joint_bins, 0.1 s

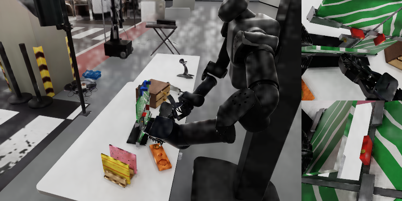R joints -15 -14 62 -75 -25 -4 -24, 440 92 64, 81 47 -35, 50 -86 0, 0. L joints -12 69 -41 -93 10 -20 -30, 413 240 153, 37 -70 -61, -89 -7 -45, 15. Camera 221 1039 797, 19 -85 -50, -98 -21 0

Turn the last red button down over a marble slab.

128 128 128 128 129 128 128 0 140 138 130 104 139 148 159 7
